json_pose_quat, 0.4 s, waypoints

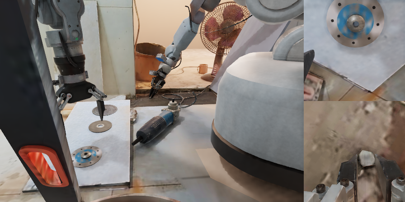R 493 -267 14, 21 53 -82, 94 -35 1, 20. L 332 368 137, -6 -3 -100, -29 -96 4, 101. Camera -50 672 379, 47 -81 -34, -87 -50 0
{"right": {"position": [0.493, -0.267, 0.014], "rotation": [0.166, -0.784, -0.545, -0.248], "gripper": 0.020}, "left": {"position": [0.332, 0.368, 0.137], "rotation": [0.018, 0.989, -0.147, -0.029], "gripper": 0.101}}

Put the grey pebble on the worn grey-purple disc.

{"right": {"position": [0.492, -0.261, 0.050], "rotation": [0.158, -0.791, -0.536, -0.250], "gripper": 0.012}}
